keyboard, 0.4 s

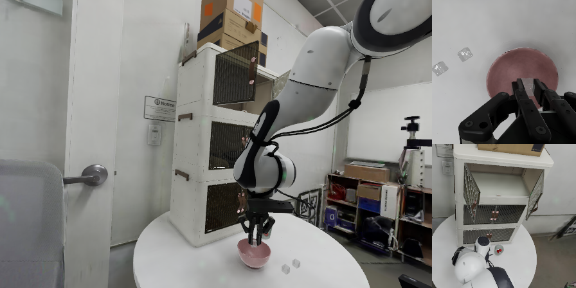R 162 351 613, -2 100 2, -100 -2 -5, 21. Camera 442, 0 2 100, 100 -7 0

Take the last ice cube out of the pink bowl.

> f1 x21
